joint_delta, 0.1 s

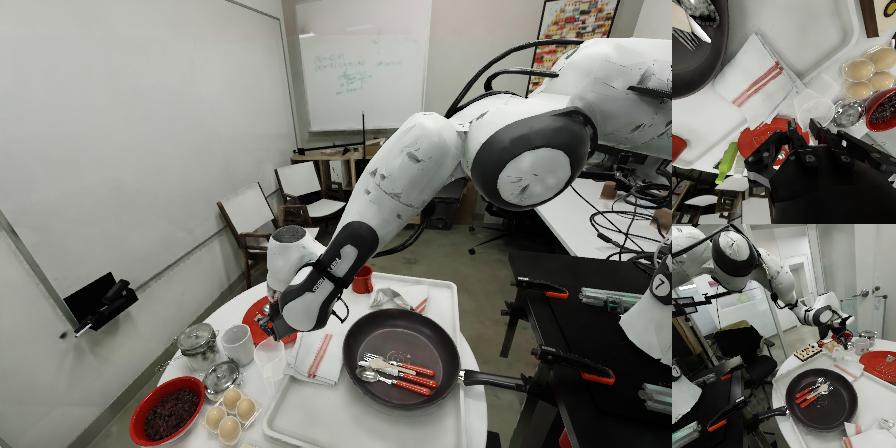R joints 13 74 -11 -72 13 159 37, 763 47 128, 24 -4 -97, 61 79 12, 30. Camera 400 492 712, 33 -83 -44, -94 -33 -8

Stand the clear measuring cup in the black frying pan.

R499504500505502498501501
